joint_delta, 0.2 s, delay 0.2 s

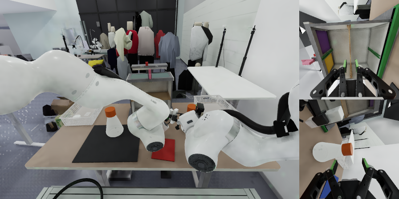R joints 12 -28 30 -164 -105 130 65, 444 -250 169, 95 -24 -18, 14 -17 98, 81. L joints -33 23 -20 -119 123 105 -52, 584 -17 151, 100 5 0, 0 1 -100, 28. Camera -102 -43 547, 88 4 -47, 3 -100 -4

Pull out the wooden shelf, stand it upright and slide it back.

R518438349491326681792501 L500500501500500501498501
